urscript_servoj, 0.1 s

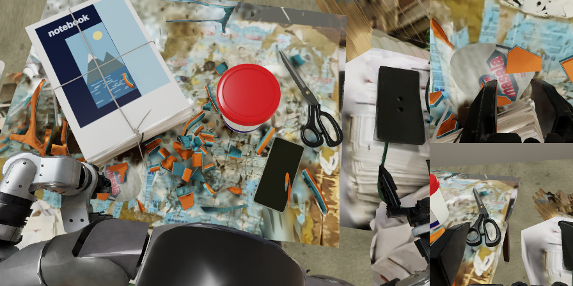R joints 2 -25 -56 -33 18 54 66, 237 -279 174, 89 35 -27, 35 -93 -5, 81. L joints 40 67 37 -23 34 -75 -70, 71 272 49, -2 0 -100, -26 97 0, 29. Camera 63 20 704, 24 6 -97, 26 -97 0
servoj([0.0413, -0.4308, -0.9750, -0.5715, 0.3099, 0.9493, 1.1505]) # right
rq_move(0) # right
servoj([0.7047, 1.1774, 0.6373, -0.4062, 0.5876, -1.3047, -1.2294]) # left
rq_move(163) # left

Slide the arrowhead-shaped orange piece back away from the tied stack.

servoj([0.7110, 1.1617, 0.6233, -0.5229, 0.5962, -1.1061, -1.2504]) # left
rq_move(168) # left
